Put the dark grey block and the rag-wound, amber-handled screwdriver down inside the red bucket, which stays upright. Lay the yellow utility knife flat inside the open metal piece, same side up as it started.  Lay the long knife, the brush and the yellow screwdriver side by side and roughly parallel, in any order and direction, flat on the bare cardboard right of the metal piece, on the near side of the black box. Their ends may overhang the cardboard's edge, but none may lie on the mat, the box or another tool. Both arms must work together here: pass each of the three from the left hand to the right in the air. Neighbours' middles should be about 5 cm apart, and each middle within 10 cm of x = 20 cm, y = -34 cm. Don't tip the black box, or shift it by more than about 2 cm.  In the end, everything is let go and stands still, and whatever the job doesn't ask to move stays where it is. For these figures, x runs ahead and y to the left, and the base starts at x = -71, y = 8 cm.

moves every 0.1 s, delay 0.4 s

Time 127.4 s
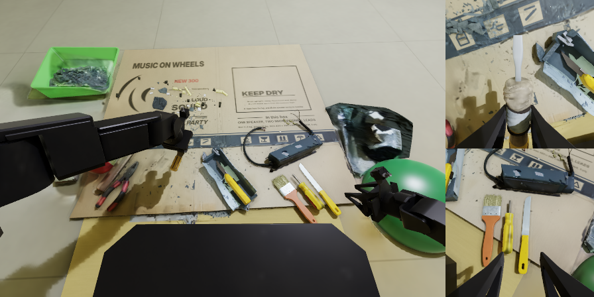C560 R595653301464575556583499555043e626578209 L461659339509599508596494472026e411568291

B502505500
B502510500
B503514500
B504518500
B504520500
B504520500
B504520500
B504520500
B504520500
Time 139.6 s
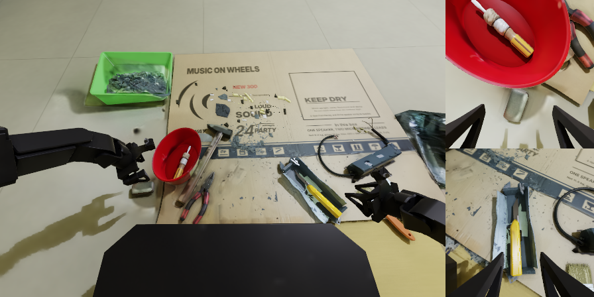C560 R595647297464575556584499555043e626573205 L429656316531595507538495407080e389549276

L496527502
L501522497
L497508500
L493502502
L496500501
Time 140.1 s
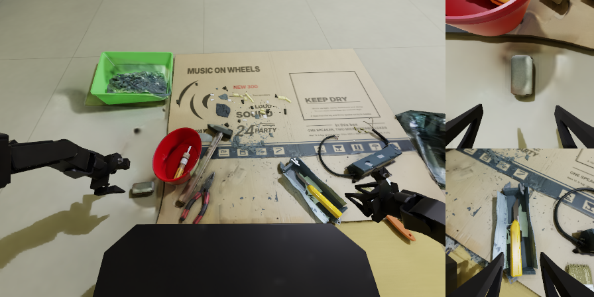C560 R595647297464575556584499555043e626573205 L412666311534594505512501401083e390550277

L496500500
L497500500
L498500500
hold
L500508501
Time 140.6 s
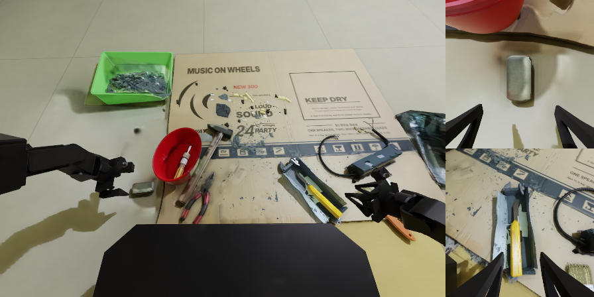C560 R595647297464575556584499555043e626573205 L413670311534594504512500401083e394555279

L503516501
L505528500
L510535500499499500500
L506531501
L500523502
L496515503
L494513502
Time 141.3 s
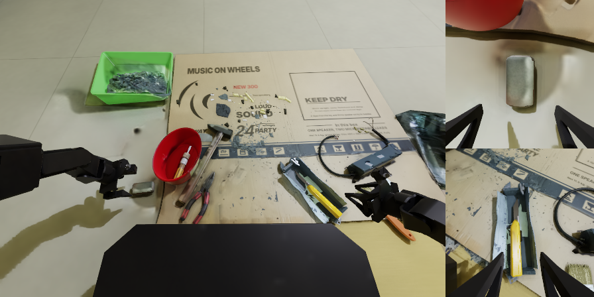C560 R595647297464575556584499555043e626573205 L414676311535594504512500401083e398560280

L498510500
L502508499
L502504500
L500502499
L501502499
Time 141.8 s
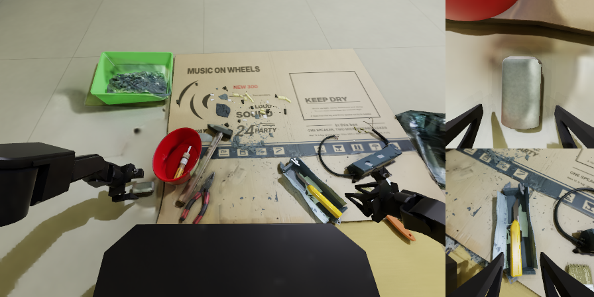C560 R596647297464575556584499555043e626573205 L415685312534594505514500401083e409569282

L502502499
L502502499
L502502499
L502501500
hold
hold
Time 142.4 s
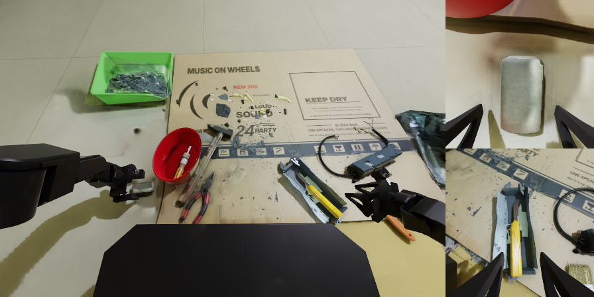C560 R596647297464575556584499555043e626573205 L415686312534594505514500401083e411571282

hold
L501501500500500500460
L501501499500500500460
L501501500500500500463
L501500499500500500483
L500500500500500500488
L500500500500500500489
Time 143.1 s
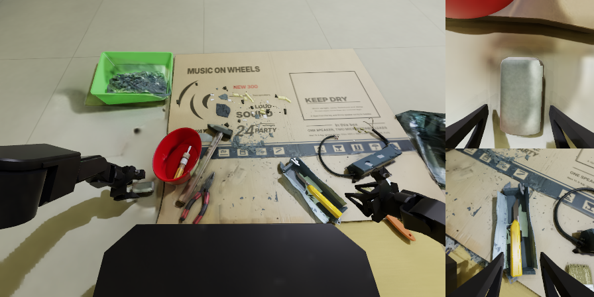C560 R596647297464575556584499555043e626573205 L415687312534594505514500401060e411571282

L500500500500500500489
L499497500
L500494500
L504480501
L503467501
L503450505501500496490
L506440514503500496490
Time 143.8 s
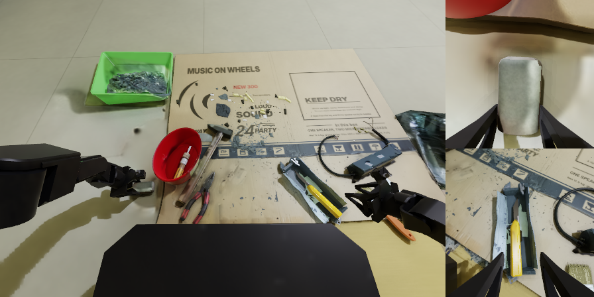C560 R596647297464575556584499555043e626573204 L415687312533594505513500401046e410569282

L513437517504497496490
L520439514503494496490
L530444518504486497490
L536448527506478498490
L542458531507476498490
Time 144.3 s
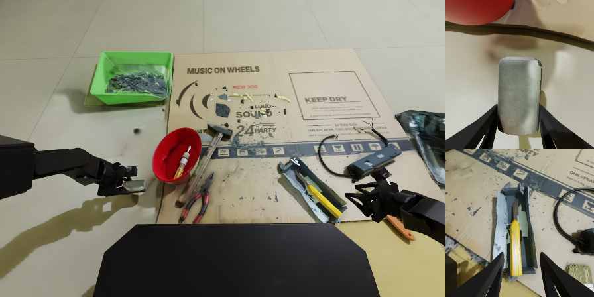C560 R595647297464575556584499555043e626573205 L413671309529596503515499401046e394555278

L545466531507476498490
L544475527506475499490
L544480525505475499490
L549485521504476498490
L552485524505476498490
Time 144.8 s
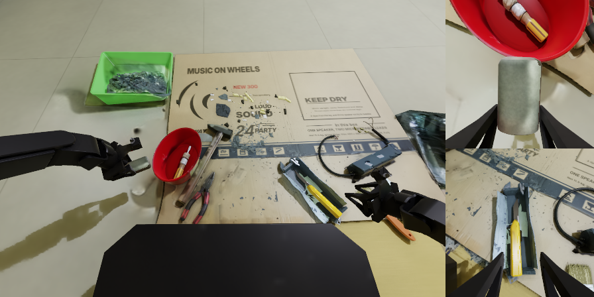C560 R595647297464575556584499555043e626573205 L423649319522596519551505414046e383544272

L549488526506476498490
L545494526505477498490
L532510517503486498490
L518526511502493499490
L497527506500495501490
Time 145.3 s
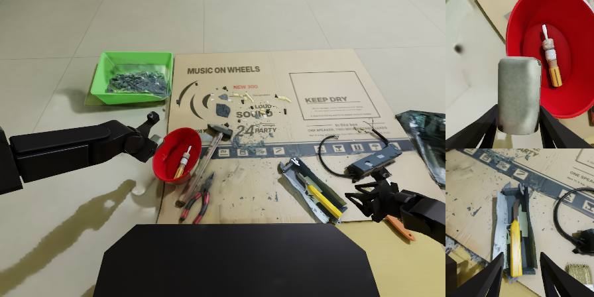C560 R595647297464575556584499555043e626573204 L438642332501594533587516452046e389552275

L489518507501496502490
L491505509502497501490
L495497510
L498495509
L498495509
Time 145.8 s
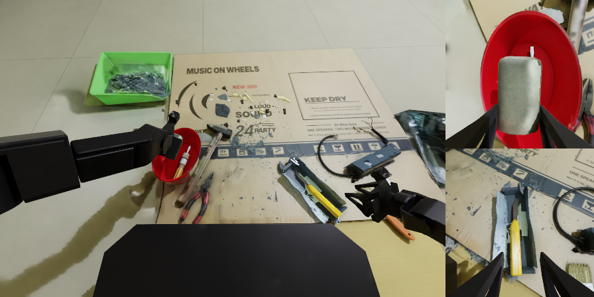C560 R595647297464575556584499555043e626573205 L452650335498594535594514467046e402563281

L498495509
L498495509
L498496507
L498497506
L499497505
L500497504
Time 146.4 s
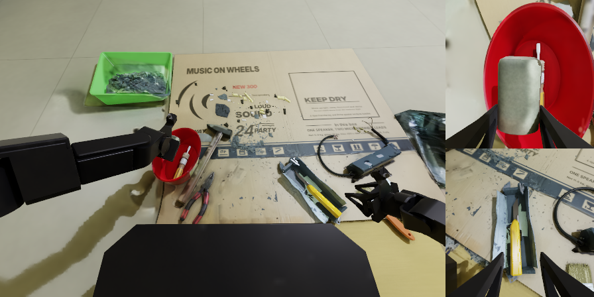C560 R595647297464575556584499555043e626573205 L449652335496594535594515470046e402564280

L500499502
hold
hold
hold
L500504503496501502490
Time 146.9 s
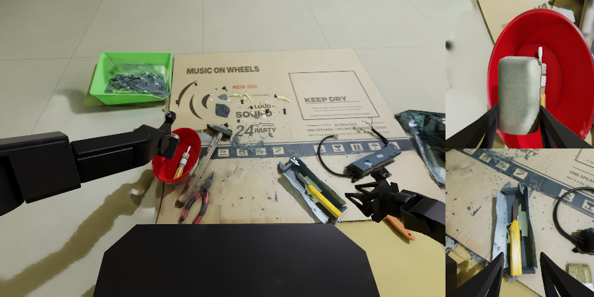C560 R595647297464575556584499555043e626573205 L449651337496593536594516470046e402563281

L500506506493503505490
L501517513490505509490
L502529514486506511490
L498538510492502508490
L492540505498499504490
L489539494498499503490
L487537492498498503490
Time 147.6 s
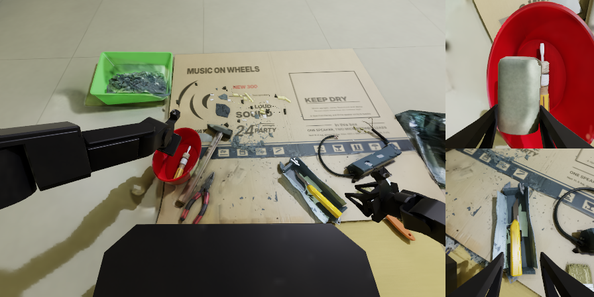C560 R595647297464575556584499555043e626573204 L449655340491596525591518463046e407563286

L491533489497499502490
L497527491497500502490
L500522492
L498519494
L497515494
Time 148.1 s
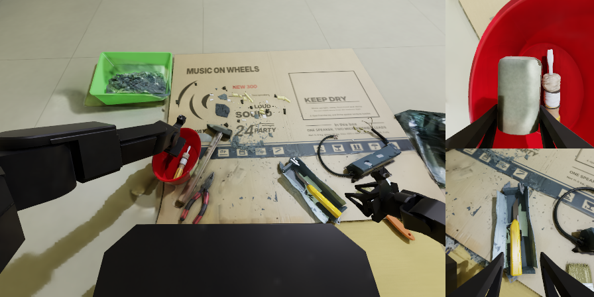C560 R595647297464575556584499555043e626573205 L448669344487597523590521462046e420568290

L496513492
L498510491
L500508491
L501508491
L502508491
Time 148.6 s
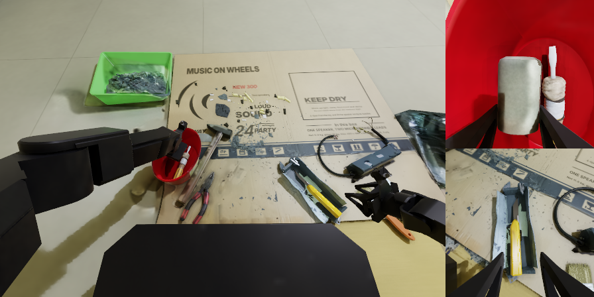C560 R595647297464575556584499555043e626573205 L448675344487597522590521462046e426571290

L502508491
L502506493
L501504495
L500502498
hold
hold
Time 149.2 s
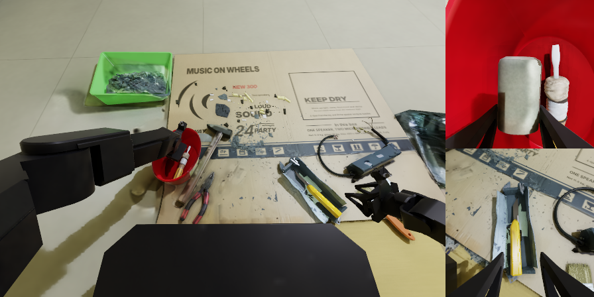C560 R595647297464575556584499555043e626573205 L447676344486597521590521462046e426572290

hold
hold
L500500500500500500514
L500500500500500500509
L500501500500500500506
hold
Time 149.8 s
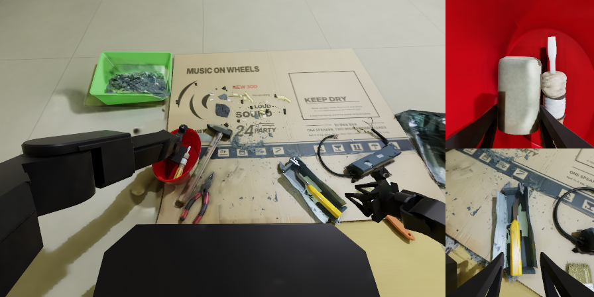C560 R595647297464575556584499555043e626573205 L448677342486597520590521461046e427573289

hold
hold
L500498500
L500495500
L500483500
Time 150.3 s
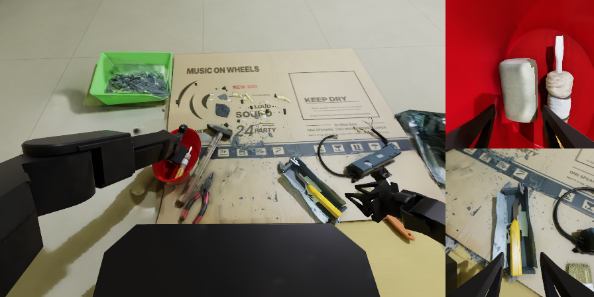C560 R595647297464575556584499555043e626573205 L448677342486597520590521461054e427572289

L504471499
L503452500
L505440499502502498500
L513437495502504497500
L516439492502504497500
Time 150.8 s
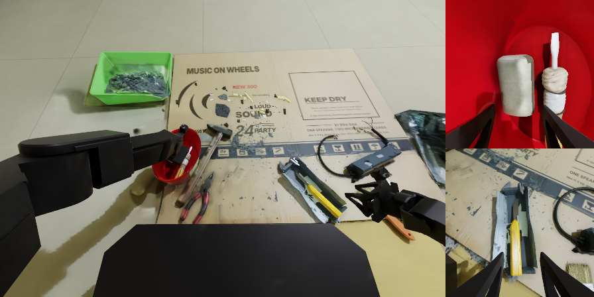C560 R595647297464575556584499555043e626573205 L448675341485597519590521462054e424571289

L516450492501504497500
L511459493501503498500
L506472496
L503481497
L501490499
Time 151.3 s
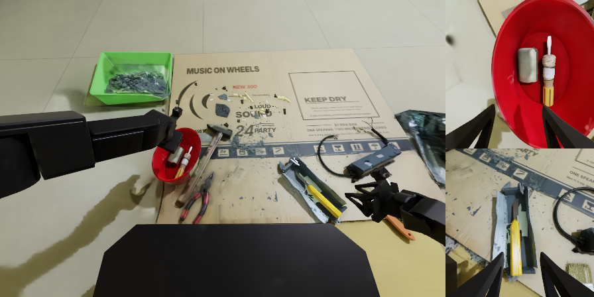C560 R595647297464575556584499555043e626573205 L449648339485597519591521463054e408559289

L499495500
L498497501
L498497501
L498497501
L498497501
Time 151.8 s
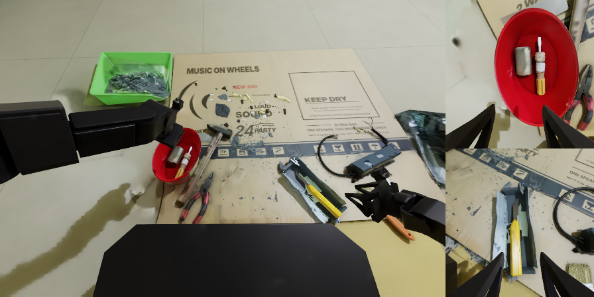C560 R595647297464575556584499555043e626573205 L452639337487597519590520462054e404554289

L499499501
hold
hold
hold
hold
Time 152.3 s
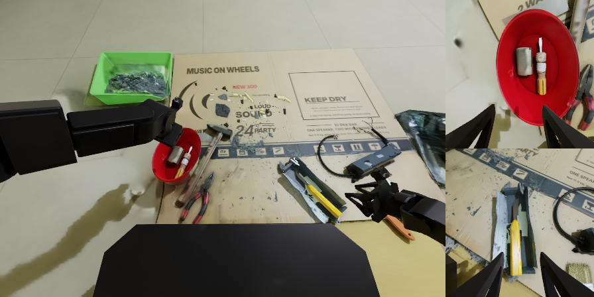C560 R595647297464575556584499555043e626573205 L451638337487597520590520462054e404553289

hold
hold
hold
hold
hold
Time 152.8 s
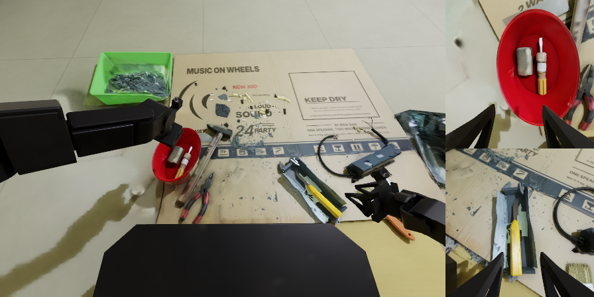C560 R595647297464575556584499555043e626573205 L451638337487597520590520461054e404553289

hold
hold
hold
hold
